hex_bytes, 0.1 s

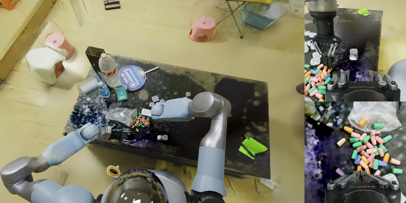R -31 1237 376, -20 98 4, 19 0 98, 4. L -106 1161 272, 82 57 2, 3 0 -100, 49. Camera 1253, -1 91 41, 100 1 0

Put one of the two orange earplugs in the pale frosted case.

7F77FE7F6800800800FD0800800800800800800853
